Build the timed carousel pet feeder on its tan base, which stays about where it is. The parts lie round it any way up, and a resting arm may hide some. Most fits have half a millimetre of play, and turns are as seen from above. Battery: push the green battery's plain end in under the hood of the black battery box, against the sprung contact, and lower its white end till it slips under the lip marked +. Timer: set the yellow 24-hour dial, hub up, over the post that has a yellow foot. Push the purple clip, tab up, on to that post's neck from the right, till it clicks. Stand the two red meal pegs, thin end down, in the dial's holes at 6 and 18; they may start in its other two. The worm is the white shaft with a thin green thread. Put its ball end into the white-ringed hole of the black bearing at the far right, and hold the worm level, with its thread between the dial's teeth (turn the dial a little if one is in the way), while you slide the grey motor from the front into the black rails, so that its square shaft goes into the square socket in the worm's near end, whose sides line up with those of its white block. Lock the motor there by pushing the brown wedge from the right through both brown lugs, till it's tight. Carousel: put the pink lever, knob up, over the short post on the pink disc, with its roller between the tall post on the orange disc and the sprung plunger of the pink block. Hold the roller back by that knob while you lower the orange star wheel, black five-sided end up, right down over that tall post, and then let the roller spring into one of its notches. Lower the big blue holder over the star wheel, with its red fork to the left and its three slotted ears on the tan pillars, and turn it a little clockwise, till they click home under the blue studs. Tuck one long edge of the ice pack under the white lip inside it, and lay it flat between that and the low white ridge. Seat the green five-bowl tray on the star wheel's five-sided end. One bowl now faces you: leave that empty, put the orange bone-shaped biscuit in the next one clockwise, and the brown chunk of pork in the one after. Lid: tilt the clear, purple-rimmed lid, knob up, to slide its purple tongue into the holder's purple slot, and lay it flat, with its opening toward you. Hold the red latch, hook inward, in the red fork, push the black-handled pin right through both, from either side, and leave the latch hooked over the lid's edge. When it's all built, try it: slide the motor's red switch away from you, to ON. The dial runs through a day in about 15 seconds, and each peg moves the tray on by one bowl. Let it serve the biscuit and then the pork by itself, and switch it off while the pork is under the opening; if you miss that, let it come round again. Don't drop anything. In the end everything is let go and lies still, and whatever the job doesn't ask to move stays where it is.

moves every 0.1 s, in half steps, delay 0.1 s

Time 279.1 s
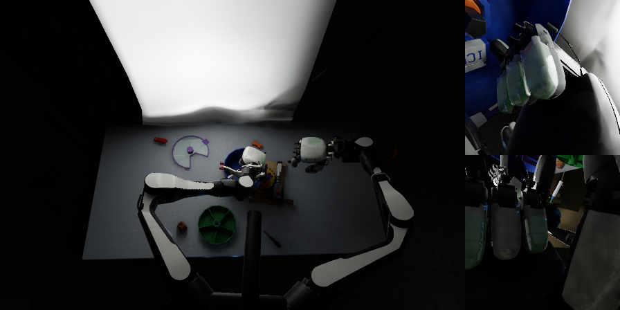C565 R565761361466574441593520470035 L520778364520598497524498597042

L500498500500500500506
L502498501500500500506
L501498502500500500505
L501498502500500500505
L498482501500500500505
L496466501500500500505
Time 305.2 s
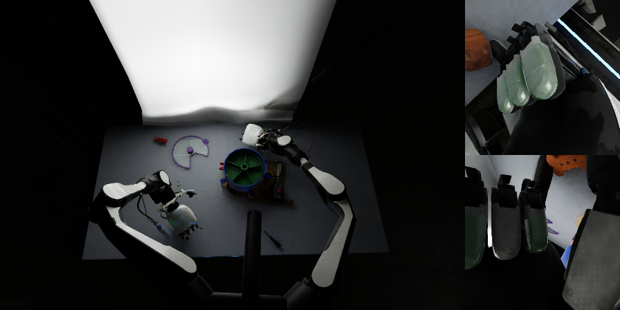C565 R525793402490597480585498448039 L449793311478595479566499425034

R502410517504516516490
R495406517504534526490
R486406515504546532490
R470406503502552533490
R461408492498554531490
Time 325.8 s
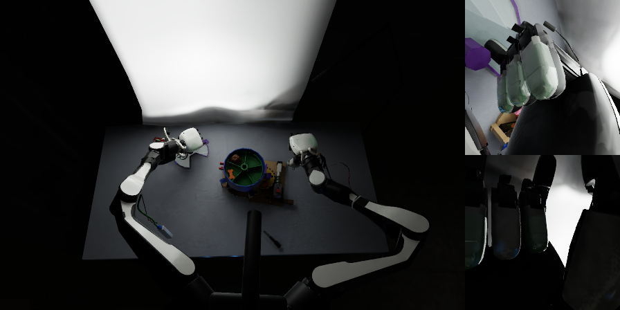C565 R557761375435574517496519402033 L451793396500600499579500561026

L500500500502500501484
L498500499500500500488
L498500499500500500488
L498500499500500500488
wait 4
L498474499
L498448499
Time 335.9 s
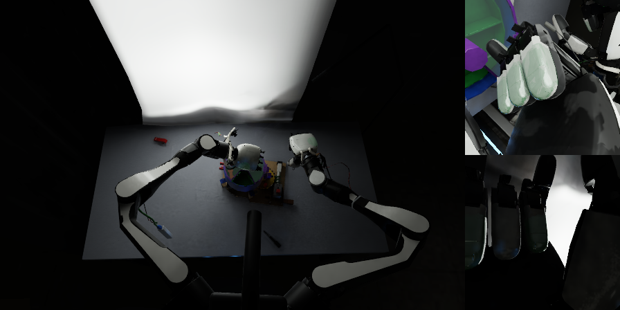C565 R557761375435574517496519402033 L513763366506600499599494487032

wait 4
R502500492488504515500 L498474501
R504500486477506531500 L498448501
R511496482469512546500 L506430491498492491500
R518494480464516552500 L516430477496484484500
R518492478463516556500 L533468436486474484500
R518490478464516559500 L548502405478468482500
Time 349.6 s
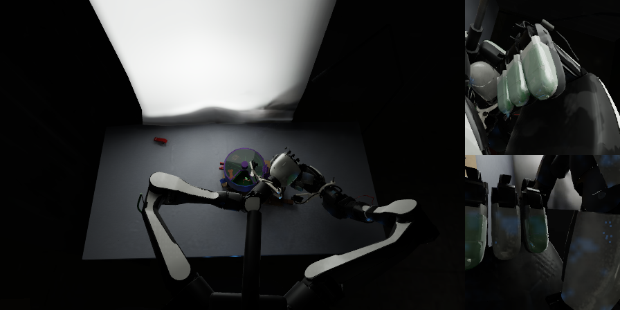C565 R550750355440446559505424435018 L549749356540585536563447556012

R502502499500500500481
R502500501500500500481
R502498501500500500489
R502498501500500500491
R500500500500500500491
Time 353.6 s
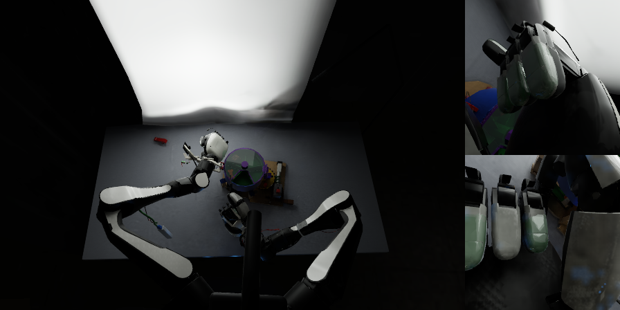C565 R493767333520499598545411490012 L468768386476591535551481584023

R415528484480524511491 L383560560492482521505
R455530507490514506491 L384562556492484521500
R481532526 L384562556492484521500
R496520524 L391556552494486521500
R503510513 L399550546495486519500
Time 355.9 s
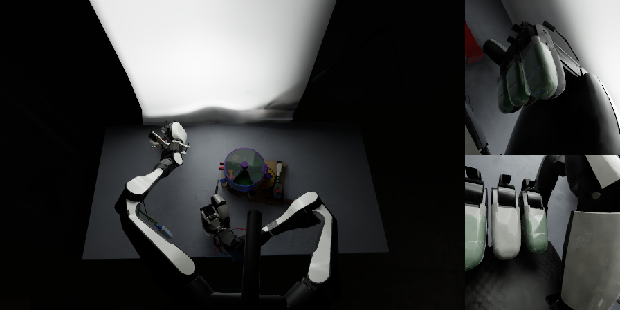C565 R482774335530508595549413492012 L422792407447583517533502594024

L493514502
L494512500
L496506501499500502496
L500504500
hold
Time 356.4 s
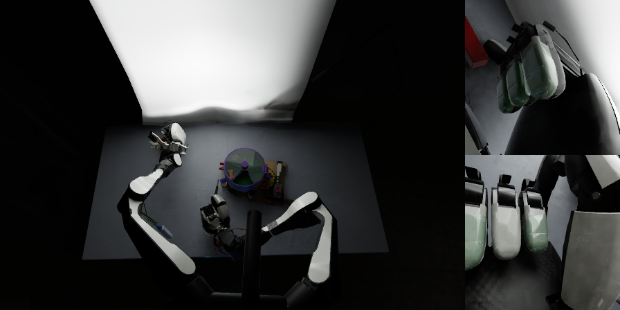C565 R482774335530508595549413492012 L421794407446582517534503594024

hold
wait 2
L500500500500500500492
L500500500500500500492
L500500500500500500494
hold
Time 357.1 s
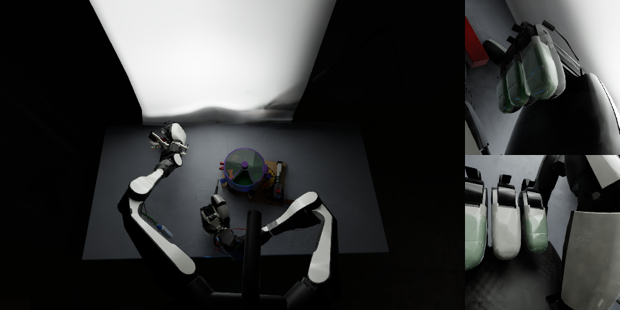C565 R482774335530508595549413492012 L421794407446582517534503594017

hold
hold
hold
L500500500500500500485
L500500500500500500485
L500500500500500500490
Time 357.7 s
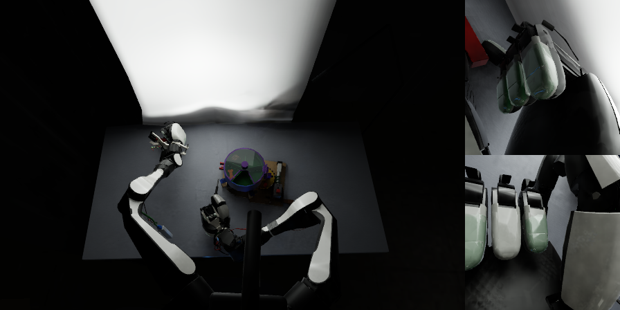C565 R482774335530508595549413492012 L421794407446582517534503594014

L500500500500500500490
L500500500500500500490
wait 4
L500474500
L500446500
L522424487502496478490
L538414475500490459490
L563416457499492448490
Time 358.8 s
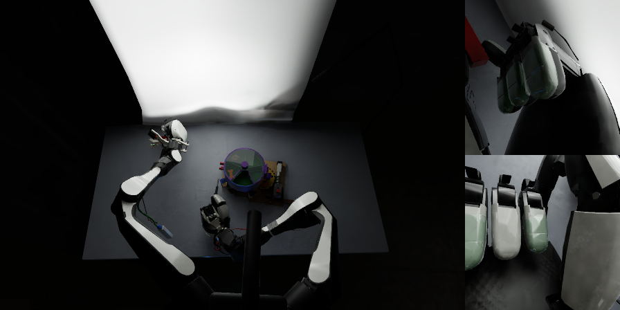C565 R482774335530508595549413492012 L426783405455588515533500595014

L583424445497492439490
L595434436495496441490
L600438433494496443490
L603442432493496447490
L603444432493496447490
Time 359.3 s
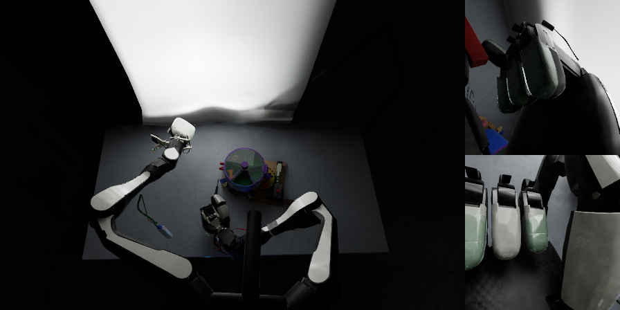C565 R482774335530508595549413492012 L449768391501599510525490596014

L605444432491494446490
L603444432488496449490
L605448432485496448490
L606452433483496448490
L596470442479496455490
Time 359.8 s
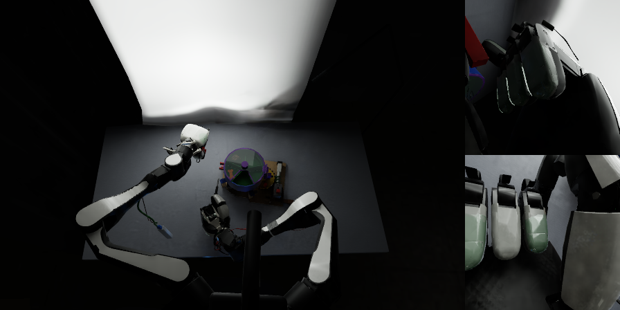C565 R482774335530508595549413492012 L475756376545589500516492598014

L587486451476496465490
L561512471484498481490
L543530484494500492490
L521528491
L505514495501504504490
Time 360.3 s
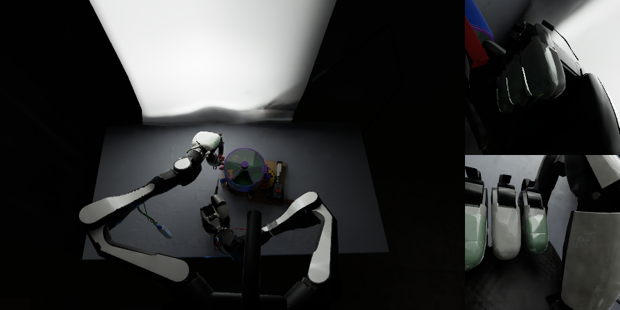C565 R482774335530508595549413492012 L488757369560580492512501599014

hold
hold
hold
hold
L503502497
L504504493499498502490
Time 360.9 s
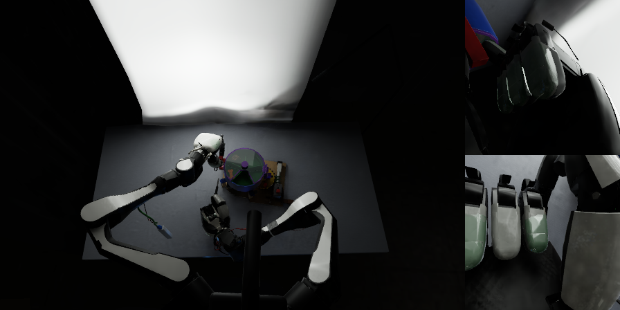C565 R482774335530508595549413492012 L489758369559580492513500599014

L504508493
L503512495
L503514497
L502516499
L502516499
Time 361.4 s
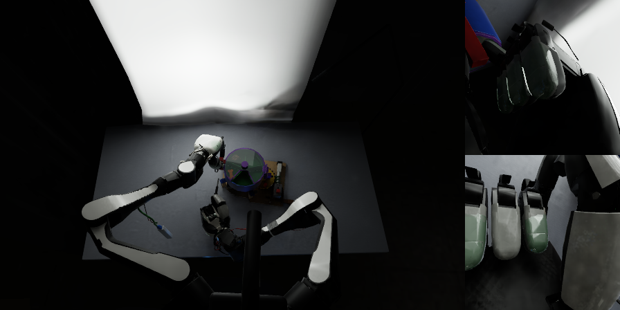C565 R482774335530508595549413492012 L489760368559581492512501599014

L500516500
L500510500
L500504500
hold
hold
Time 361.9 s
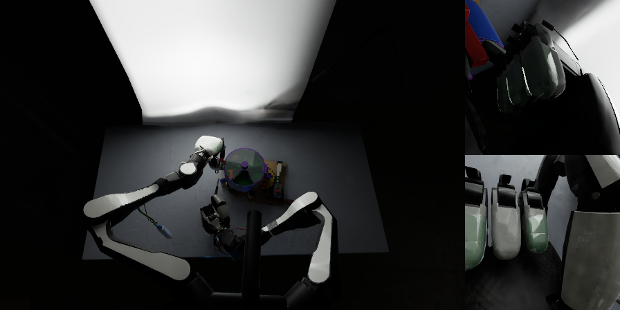C565 R482774335530508595549413492012 L489762368558581492512501599014

R503498511 L500502500
R505498520 L500504500
R508498519
R507496520
R505496520 L501502498
R505496522
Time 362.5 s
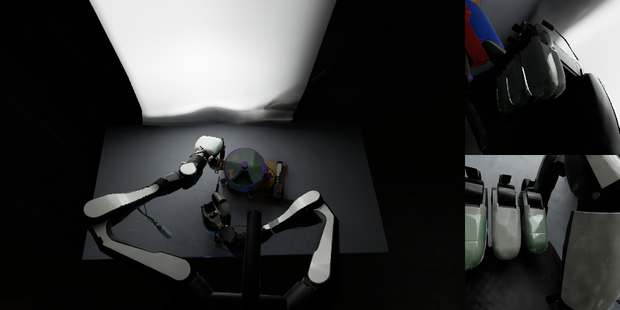C565 R482775338530509595549413493012 L489762368558581492512501599014

R504496518
R504496516
R504496516
R506496518
R504496516
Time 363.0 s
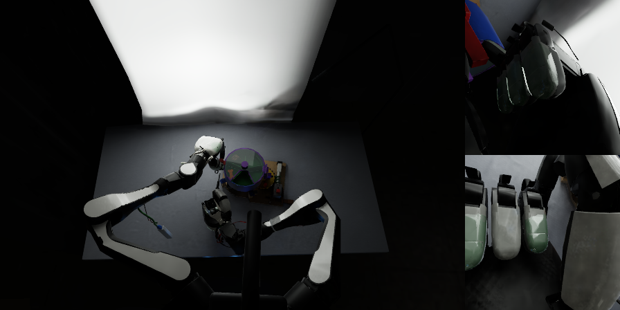C565 R483774341530509595549413493012 L489762368558581492512501599014

R504498509
R501498504
hold
hold
R499496504498502499491 L502502501
R498496506496502501491
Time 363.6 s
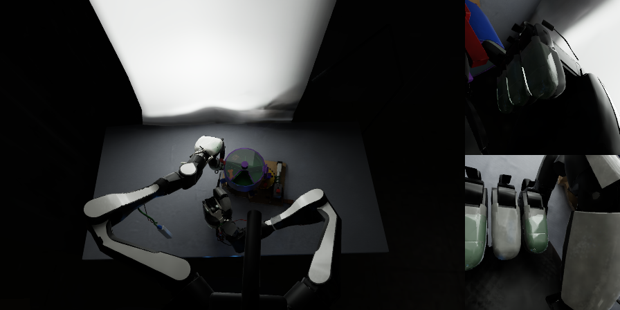C565 R484774342530509595549413493012 L489763368558581493512500599014

R496492507494502500491
R497490505494502500491
R498490508
R498492508
R500496508
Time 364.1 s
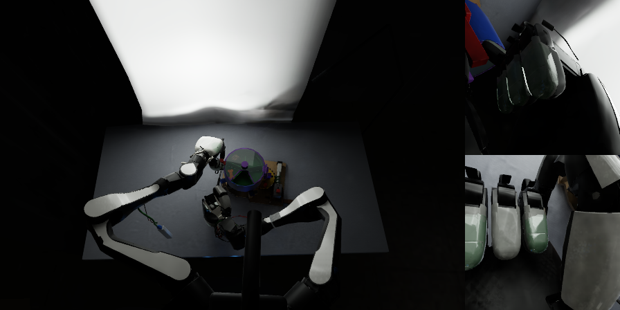C565 R483773343532513594549413495012 L489763368558581492512500599014

R502498509
R502498509
R502498509
R502498509
R502498509
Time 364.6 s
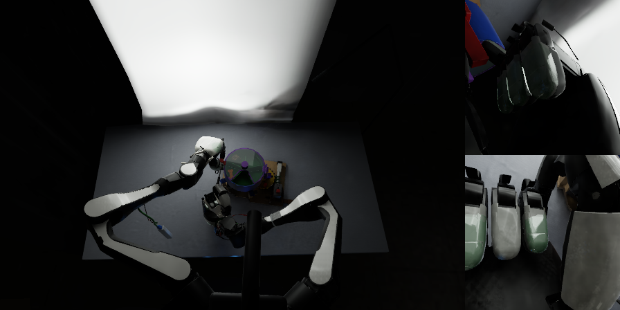C565 R483773345532513594549413496012 L489763368558581492512500599014

R502498507
R501498504
hold
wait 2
R501498504
R500500506
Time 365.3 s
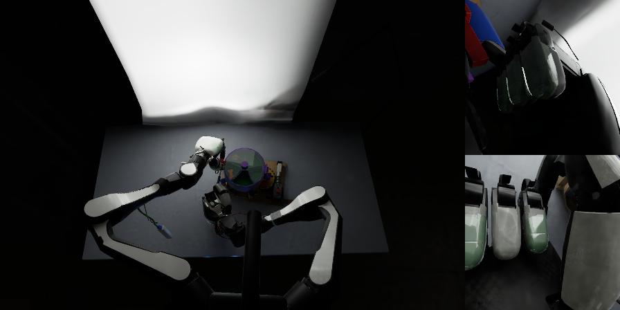C565 R484773345532513594549413496012 L489763368558581492512500599014

R502500509
R502498509
R502498509
R501498511
R501498511
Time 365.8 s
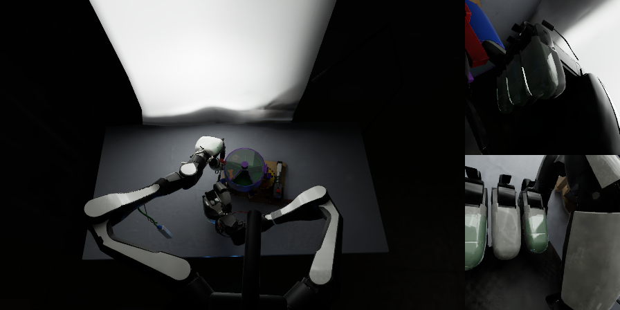C565 R484773347532514594549413496012 L489763368558581492512500599014

R503498511
R503498513
R504498516
R504498518
R504498516
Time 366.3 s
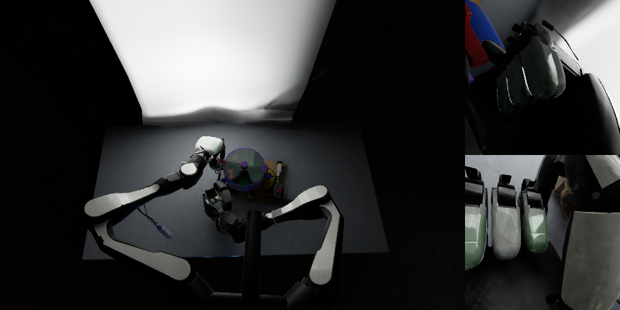C565 R484773349531514594549413496012 L489763368558581492512500599014

R505498514
R504498516
R504498518
R505498520
R500500500500500500491
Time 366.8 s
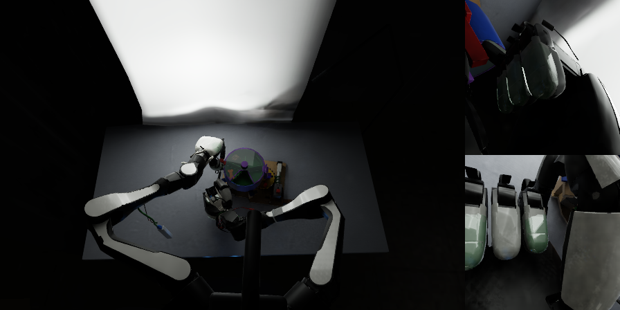C565 R484773350531514594549413497012 L489763368558581492513500599014

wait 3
R501498504
R500498506
R500498506
R502498509
R503498511
R503498513
R504498518
R504498518
R505496520
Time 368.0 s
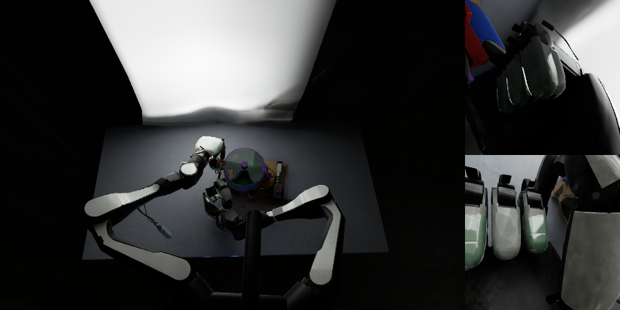C565 R484774350530515594549413498012 L489763368558581492513500599014

R500500500500500500491
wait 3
R501496502
R502494501 L502500499
R502492499
R502492499
R504492501
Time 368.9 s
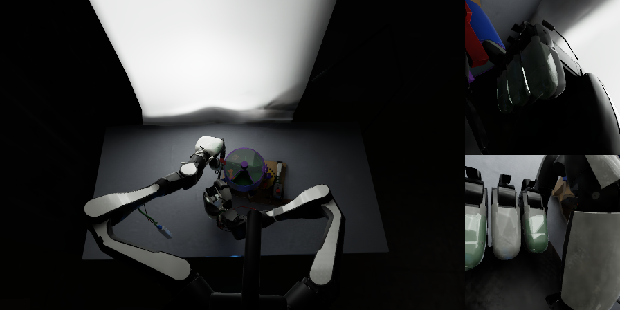C565 R484774350530516594549413499012 L489763368558581492513500599014

R503492503
R503492503
R501494502
R501494502
R501492502
R501494502
R501494502
R501494504
R501494502
R501494502
R501492502
R501492502
R501494502
R501494502
R501494502
R501494502
R501494502
R501494502
R501494502
R501494502
R501496502
R501496502
R501496502
R501496502
R501498504
R500498508
R501498511
R499498510
R499498510
R502498509
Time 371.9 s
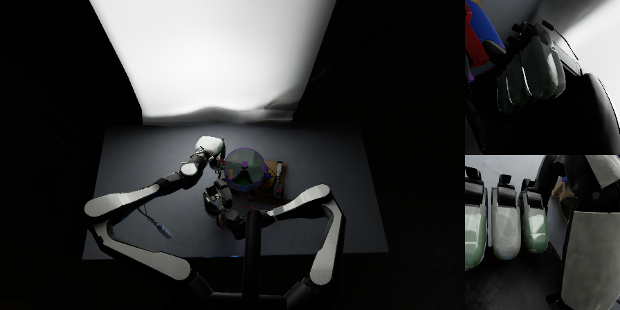C565 R484773350530516594549413499012 L489763368558581492512500599014

R502498509
R502498509
R502498509
R502498509
R501498511
R502500509
R502498507
R500498506
R500498506
R500500506
R500498506
R500498506
R501498504
R501498504
R501498504
R501498504
R501498504
R501500504
R501500504
hold
R501500502
hold
R503500503
R504500501
hold
R504500501
R504500501
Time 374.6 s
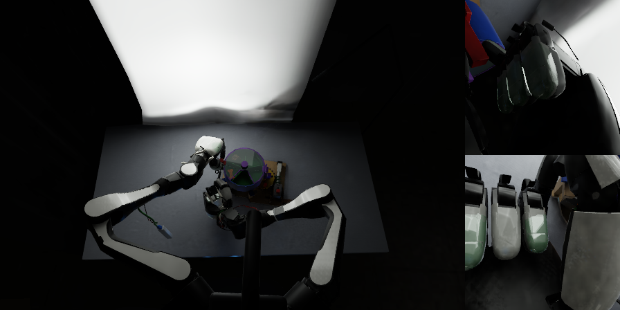C565 R484773351530516594549413499012 L489763368558581493512500599014

R506500502
R504500501
hold
hold
R504500501
R503500503
R503500503
R504500501
R503500503
hold
R503500503
R503500503
R503500503
R503500503
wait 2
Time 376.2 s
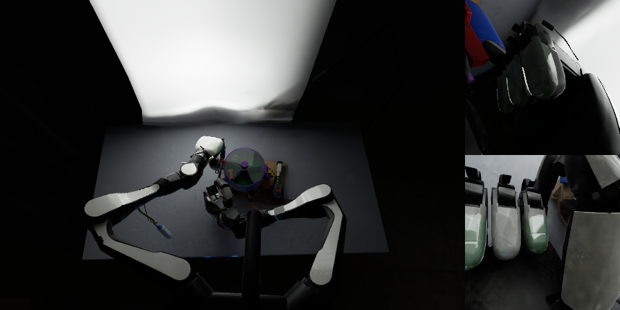C565 R484773351530515594549413499012 L489763368558581493512500599014

hold
R501500502
R500500500
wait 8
R499502502
R499504502
R498504501
R499504502
hold
hold
hold
hold
R499504502
hold
hold
hold
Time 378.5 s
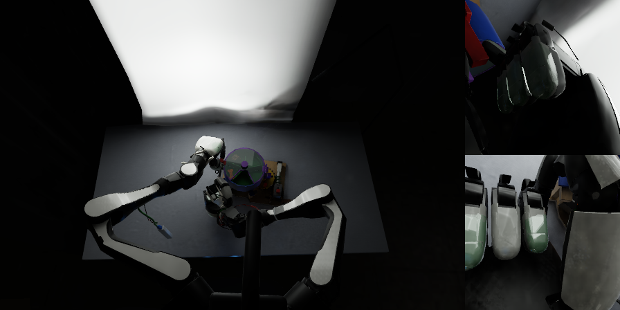C565 R484773352530515594549413498012 L489763368558581493512500599014

hold
hold
R499502498
hold
R498502499
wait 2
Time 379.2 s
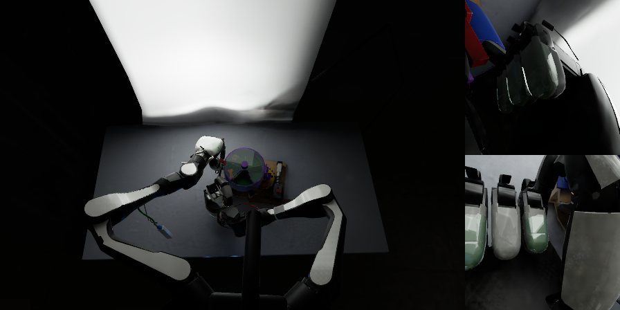C565 R485773353530515594549413498012 L489763368558581493512500599014

R499502498
R498502499
R500500500
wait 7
R498500499500500500514
R500500500500500500507
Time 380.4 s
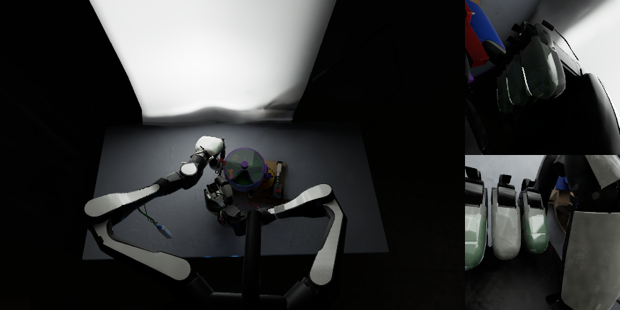C565 R485773353530515594549413498012 L489763368558581493512500599014

hold
hold
hold
hold
R498500499500500500513 L500502500501500502490
R498502499500500500513 L502502501501500504490
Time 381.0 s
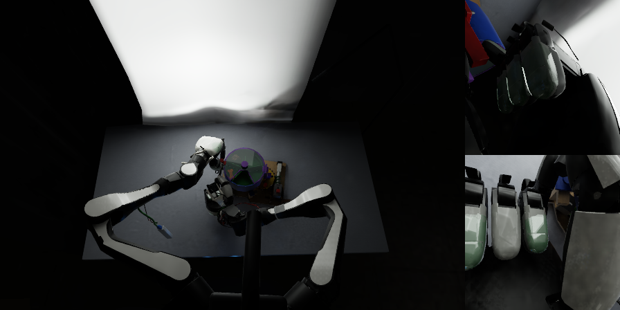C565 R485773354530515594549413498013 L489763368558581493512500599014

R499502498500500500511 L502500501502500507490
R495502495500498500508 L504500501502500507490
R495504495498498501506
R495504495498498501505
R494504492498498501505
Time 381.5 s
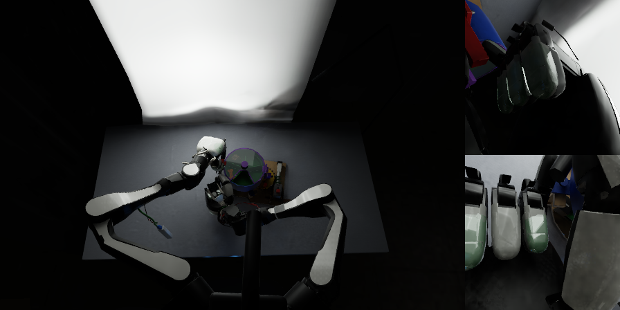C565 R485773354531514594549413497020 L490763368555583493513500599014

R496504493498498501505
R496504493498498499505
R496504493498498499505
R495504495498498501505
R496504493
